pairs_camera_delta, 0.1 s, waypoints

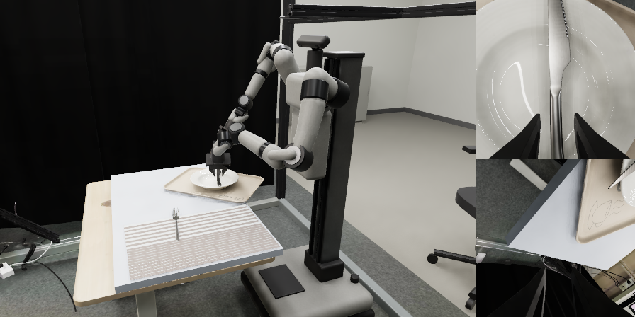R -89 -62 1676, -49 87 7, -34 -11 -93, 24. L -84 64 1459, -3 71 70, 100 -2 6, 30. Camera 627, 0 -94 -34

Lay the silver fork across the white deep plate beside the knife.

R: position x=-1 y=+0 z=+0 rotation rx=+0.0 ry=-0.1 rz=+0.1 grip=+1 | L: position x=-30 y=-10 z=-89 rotation rx=-0.3 ry=+0.2 rz=-0.1 grip=+1
